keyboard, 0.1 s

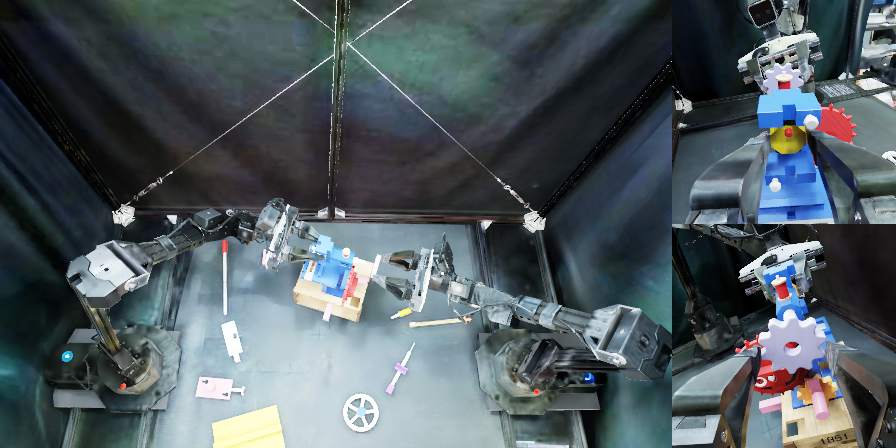R 129 981 392, -96 0 29, 28 30 91, 49. L 1 979 433, 95 0 -30, -30 0 -95, 27. Camera 1231, 3 89 45, 100 -3 0

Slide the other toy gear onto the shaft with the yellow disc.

R> x10 L> x11
